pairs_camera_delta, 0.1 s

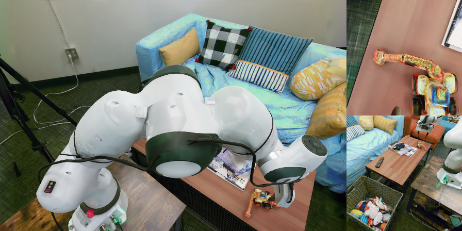R 399 306 763, 1 69 73, 30 -70 65, 85. Camera 1382, 0 -68 -73

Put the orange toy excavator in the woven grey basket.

position x=+6 y=+3 z=+5 rotation rx=+0.4 ry=-1.0 rz=+0.3 grip=+1
